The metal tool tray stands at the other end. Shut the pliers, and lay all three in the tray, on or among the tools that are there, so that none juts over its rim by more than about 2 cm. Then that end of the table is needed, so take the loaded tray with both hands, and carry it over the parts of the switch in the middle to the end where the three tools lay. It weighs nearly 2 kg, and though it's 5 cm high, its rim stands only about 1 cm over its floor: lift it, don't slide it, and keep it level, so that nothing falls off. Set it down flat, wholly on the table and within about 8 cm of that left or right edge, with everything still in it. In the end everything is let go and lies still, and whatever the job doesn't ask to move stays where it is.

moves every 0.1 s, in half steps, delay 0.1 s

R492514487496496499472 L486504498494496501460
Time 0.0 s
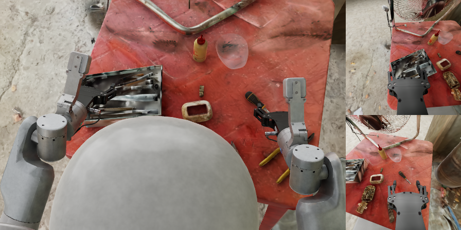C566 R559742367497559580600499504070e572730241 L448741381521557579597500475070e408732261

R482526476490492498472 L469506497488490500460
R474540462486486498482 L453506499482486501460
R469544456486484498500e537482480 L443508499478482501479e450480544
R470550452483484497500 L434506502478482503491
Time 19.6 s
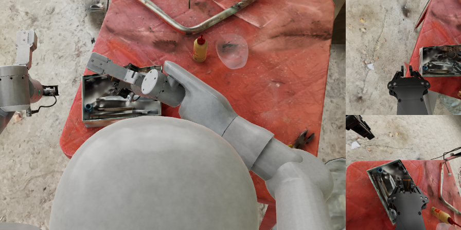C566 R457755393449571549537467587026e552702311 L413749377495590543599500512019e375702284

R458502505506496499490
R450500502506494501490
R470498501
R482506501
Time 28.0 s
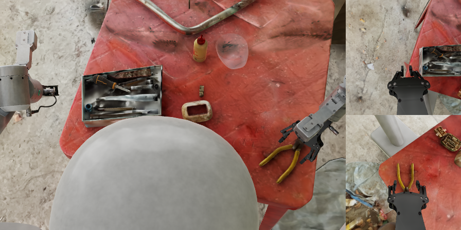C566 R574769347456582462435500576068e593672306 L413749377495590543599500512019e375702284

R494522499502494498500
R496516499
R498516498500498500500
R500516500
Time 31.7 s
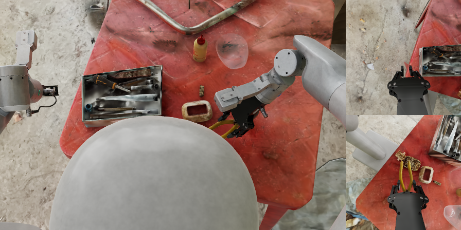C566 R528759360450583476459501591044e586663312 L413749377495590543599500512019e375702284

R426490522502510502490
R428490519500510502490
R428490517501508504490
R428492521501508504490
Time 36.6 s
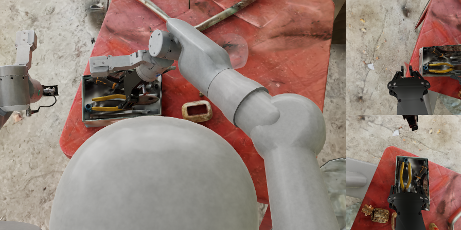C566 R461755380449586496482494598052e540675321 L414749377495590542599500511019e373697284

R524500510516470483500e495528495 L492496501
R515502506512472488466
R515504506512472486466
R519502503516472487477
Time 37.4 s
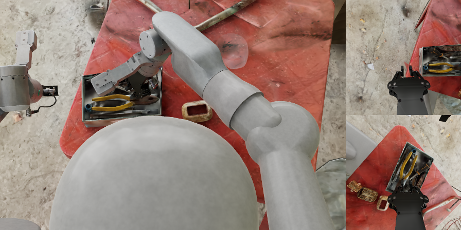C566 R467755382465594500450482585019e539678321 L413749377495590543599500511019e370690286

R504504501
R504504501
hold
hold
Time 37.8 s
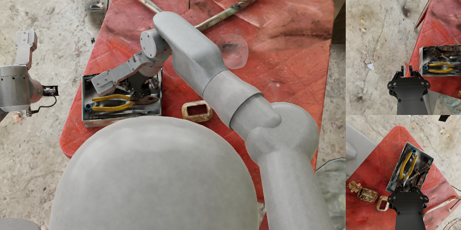C566 R467755382465594500451482585019e539678321 L413749377495590543599500511019e370690286

hold
hold
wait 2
R517498505504494497500
R534500513505488493500
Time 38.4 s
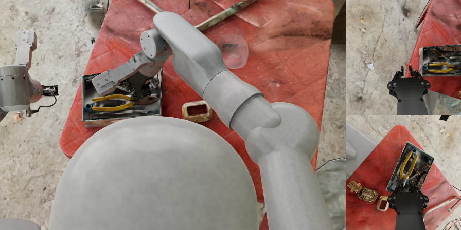C566 R468755382465594500450482584019e539678321 L413749377495590543599500512019e370690286

R544500521510480488500
R542498522516474485500
R535498517518472483500 L504502501
R535500517518472483500 L509504503e500490510
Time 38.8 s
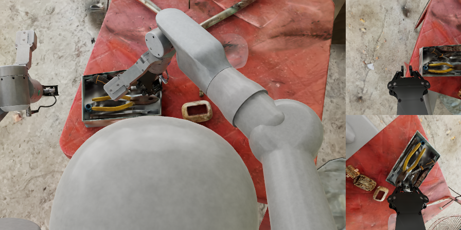C566 R476756385473596502435480573019e540676321 L413749377495590543599500512019e370690286

R531500515516470485500 L517508505e504494515
R528500514516470485500 L522508509
R525500514518472483500 L532512511
R522502513518470483500 L538516512
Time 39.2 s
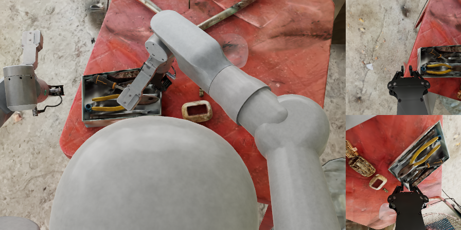C566 R482756388484598509418481555019e542674322 L417751378495590542599500512019e371690289

R520504509516470485500 L542518512
R520506509516472483500 L542518512e521510531
R515506508516472483500e507480503 L542518512e519504531
R509506505514474488500 L535512515
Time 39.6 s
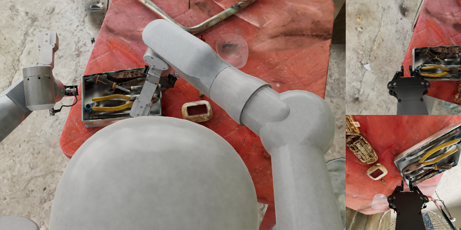C566 R485758390492598518407486534019e543671322 L425755380495591542599500512019e376694294

R509502505511482490500 L526508510
R509504503509484491500 L519510505
R505504503509484493500 L515512506
R504506501507488493500 L513514504e504490515
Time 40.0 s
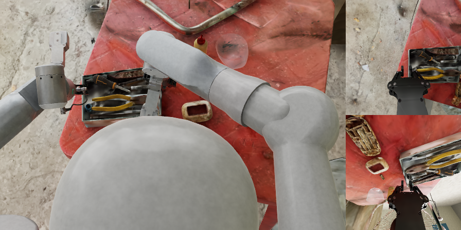C566 R486759391497597525402492519019e544669323 L430757382495590543599500512019e379696297

R506504501505490495500 L513510504e502486516
R502502502505490495500e510512498 L507504505
R505506503509484493500e510516498 L507506503
R499516496509480491500 L504512501
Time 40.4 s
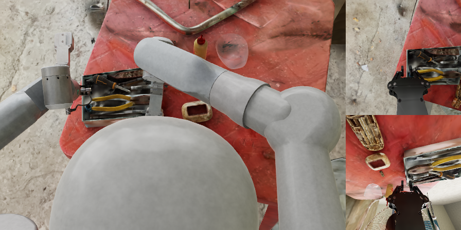C566 R487759392499595531401496509019e545669323 L432759383495590543599500512019e379695299

R499514496509482491500 L502512500
R499506496503490495500 L502508498e499490506
R498500498 L502504498e497488507
L498498502
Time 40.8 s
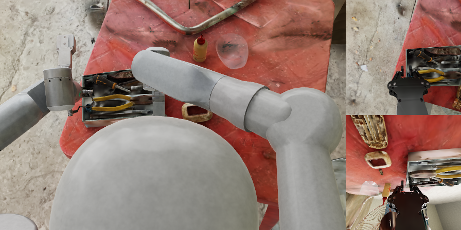C566 R487762391501594534400501500019e545670322 L432761383495590542599500512019e380695300

hold
hold
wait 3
R500506500 L500506500498502500500
R500512500 L498512500
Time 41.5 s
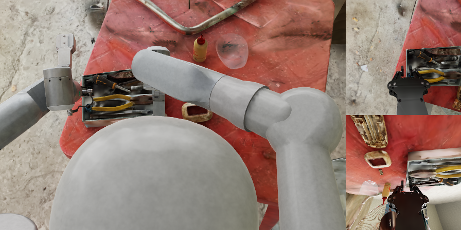C566 R487761391500594534400501500019e545670322 L432761383495590542599500511019e379694300

R500518500 L498514502
R500518500 L500516500500502500500
R500518500e501526496 L502516500
R500516500e503530495 L502516498
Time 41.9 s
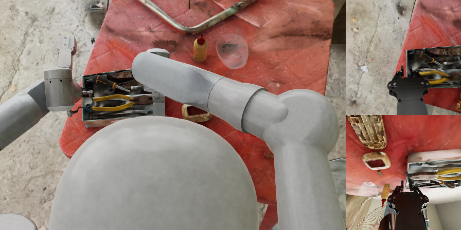C566 R487764392501594535400501499019e545672322 L432763383496591542599500510019e380694300

R501514494 L502512498e499490504
R504512499 L500512498e497488507
R504514501 L496508503
R502512500 L496506503
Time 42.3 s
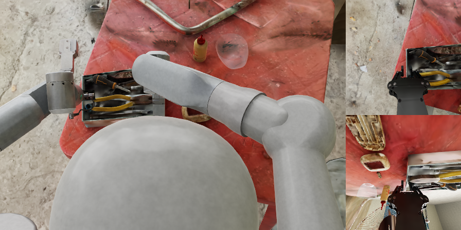C566 R487766392500594535400501499019e545675322 L432766383496591542600500510019e380694301

R501510496 L500504500
R501512496 L500504500
R501512496500502500482e505522495 L500506500500500500481
R503514493500502500482e505524495 L500506498500500500481
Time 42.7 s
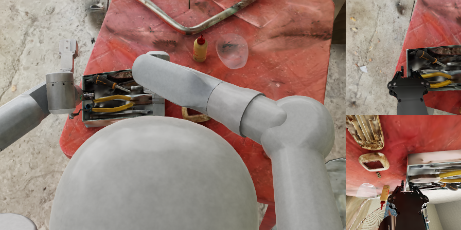C566 R487767392500593535400501499014e544676322 L432767383496591542600500510014e380694301

R505512491496502501491 L502504498500500500491
R503508493
R503508493
R503508493
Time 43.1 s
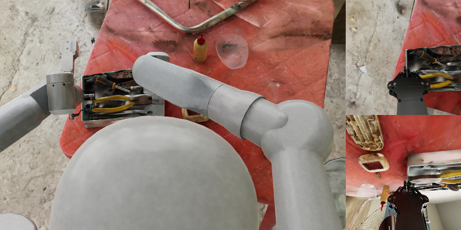C566 R487767392500594535400500500003e545678321 L432767383496591542600500510003e380694301

R501508494
R501508494
R503508493
R503508493
R501508494
R501508494
R501502496 L498496498
R501494496 L498492500
R501482496 L500480500
R502472500 L498468502
R505454505 L503452508
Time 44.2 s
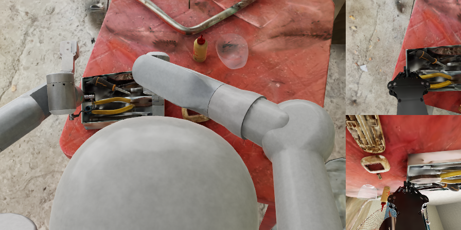C566 R487767390501594533400501500003e546677321 L433767382496591540600500510003e380693301

R509442509 L506440513
R527442502e547480503 L524440508506502499498
R541446492504504501498e561478499 L539444502506504499498e505480519
R556464485504506501498 L554460496504504499498e512486526
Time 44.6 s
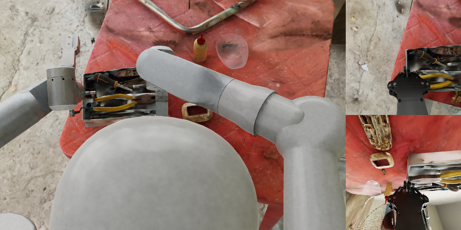C566 R491759388501594533400501501003e552674322 L436759380496591540600500509003e380692302

R564476484504506499498 L562472494504506501498
R543486491 L540482500
R545488489502504500498 L542486497
R554486483502504502498 L552486494504502499498
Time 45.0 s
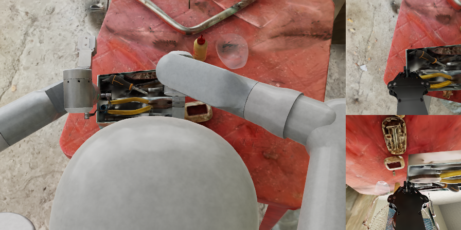C566 R501757384502594533400501504003e564672320 L446756378497591540600501506003e383691307

R545488493e537468492 L544486497504504497498e512484522
R543488491504504499497e533464493 L542486497504504499498e512478526
R553482488506504499498 L550482498506504501498
R545486493 L542484499504504499498
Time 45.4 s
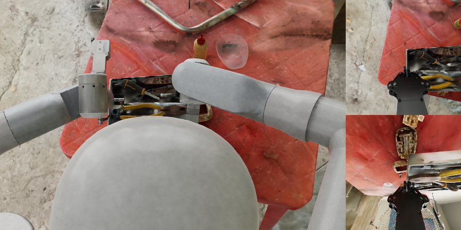C566 R510757379502594533400500507003e572668318 L455756375498591540600501503003e387691311

R545488491502504500498 L542486497504504499498
R554486483504506499498 L552486496504504499498e527486530
R543488491e532474485 L542488497e518476527
R543486493502504500498e530470485 L540484500504504499498
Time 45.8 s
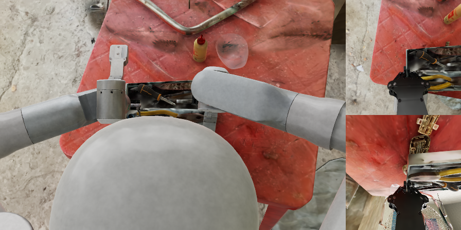C566 R520757375504594533401501510003e581666314 L465757372500592540600500500003e392691315

R555484487504504501498 L552484498506504501498
R543488491 L542488497
R543488491502504500498 L540486498504504499498
R554486485504504499498 L552486496504504499498e538472535
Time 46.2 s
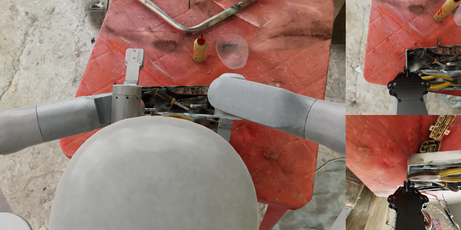C566 R528757371505594533401501512003e588663310 L473756369501591541600500497003e397689320

R543488491 L540486500
R543488491504504499498 L541484502
R554486485504506499498e537478466 L552488496504502501498
R545490491e527478476 L542488497
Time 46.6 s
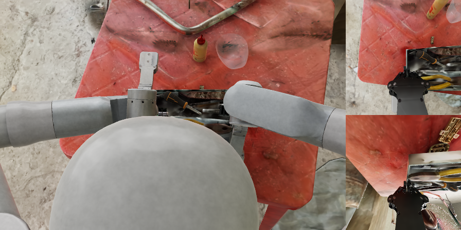C566 R538756366506594533401501515003e595662305 L482756366502591541600500495003e404686325

R543486493 L540486500504504499498
R555486487504504501498 L552488496504504499498e544480523
R543490489 L542488497
R543488491504506499497 L542486499504504499498
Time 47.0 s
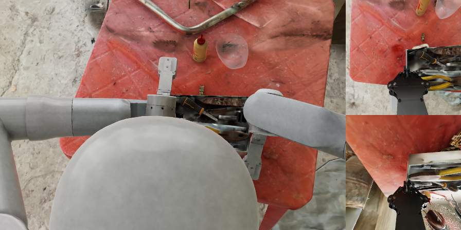C566 R547757362506594532402501518003e602659298 L492756363503591541600500491003e412684329

R556486485504506499497 L554488496504502499498
R543490491 L542490495
R543490491 L540488498504504499498
R554488485504504499498 L552490496502504500498
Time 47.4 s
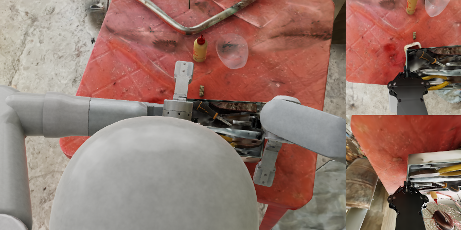C566 R556756358507594532402501520003e607659291 L501756361505591541599500489003e420683331

R545490489502506500497 L542490497
R543488491504504499497 L542488497504502499498
R557488487504504499497 L554490496504502499498
R543490489 L542490497
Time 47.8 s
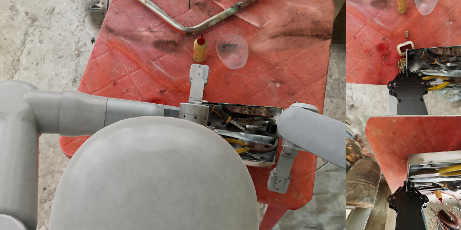C566 R565756354508594532403501523003e612659283 L510756358506591541599500486003e428682332

R543492491504506499497 L540492498504504499498
R554494485504504499498 L552496494
R543496489 L540496494
R531508493502504500497 L528508498502502500498
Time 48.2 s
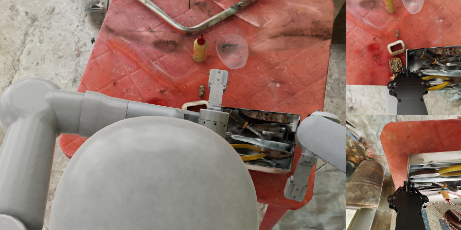C566 R574757349509594532403501525003e616659275 L520756355507591541599500483003e437683333

R528516498 L527520502
R527516494 L524516498
R516516500502504500497 L512516502
R511518504 L507518507
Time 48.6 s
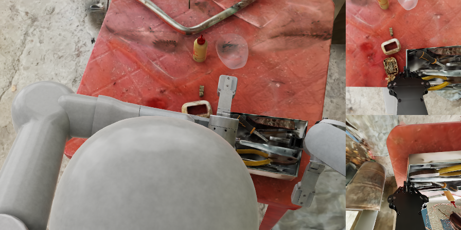C566 R579761347509594532404500527003e617661271 L524760354507591541598500482003e442685332

R509518505 L505518507502500500498
R507508507 L503510508
R504506510 L501506508
R504506510 L499506508
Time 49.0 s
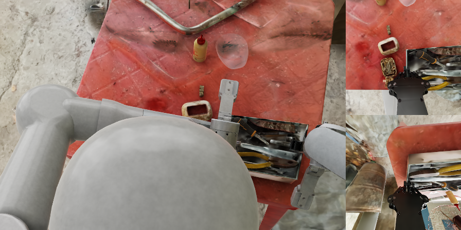C566 R580765347509594532404500528003e617662272 L525764354507591541598500482003e443687331

R503508508 L499508508e497516494
R504506510 L501506508e497516494
R503504508 L499506506
R503506508 L499506506
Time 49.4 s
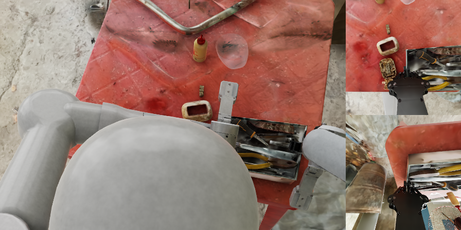C566 R580767347509594532404500528003e616662273 L525767354508591541598500481003e443689330

R503504506 L499504506
R502504502 L499504504
R500500500 L500500500
R500500500
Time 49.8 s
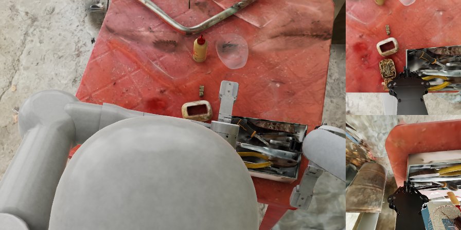C566 R580767347510594533404500528003e616662273 L526767355508591542598500482003e443689330

hold
hold
R500498498500500500514 L500498500500500500514
R500498498500500500511 L500496500500500500511
R502490500500500500508 L500490500500500500508
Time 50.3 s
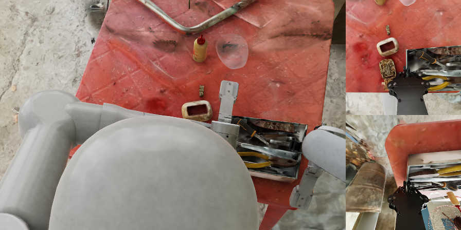C566 R580767347510594533404500528008e616662273 L526767355507591542598500482008e443689330

R502484502 L500482500
R501466504 L500466502
R501452504 L501454504
R501440508 L501442504
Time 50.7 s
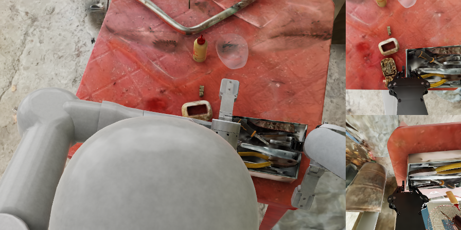C566 R580763346510594532404501528013e617661271 L525762354507591541598500482013e443687331

R501436508 L501438504
R501458508 L501458508
R501484508 L499484508
R500496502
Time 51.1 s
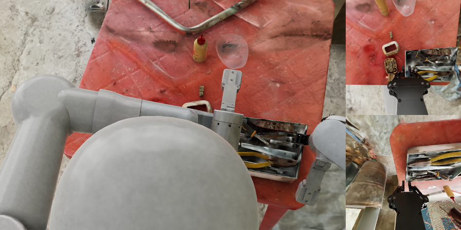C566 R580754347510594532404500528013e618660267 L526753355508591542598500482013e443680333

R500496502
R501496504
R501496504
hold
hold
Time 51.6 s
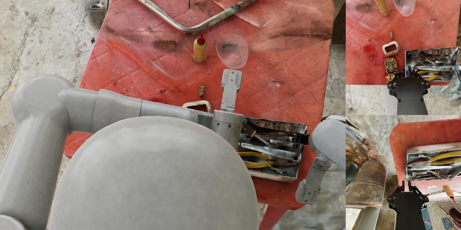C566 R580754347510594533404500528013e618660267 L526753355508591542598500482013e443680333

hold
hold
hold
hold
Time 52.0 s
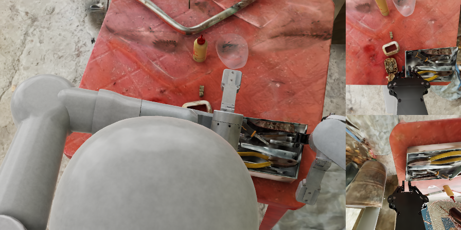C566 R580754347510594533404500528013e618659267 L526753355508591542598500482013e443680333

hold
hold
hold
hold
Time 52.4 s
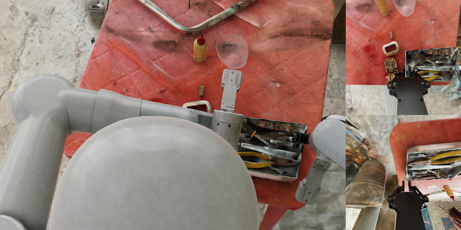C566 R580754347510594533404500528013e618659267 L526753355508591542598500482013e443680333

hold
hold
hold
hold
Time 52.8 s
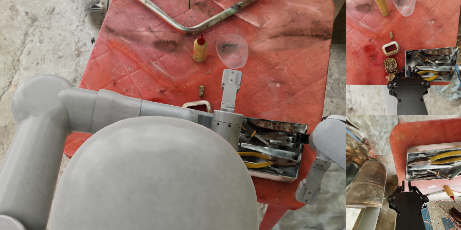C566 R580754347510594533404500528013e618659267 L526753355508591542598500482013e443680333

done
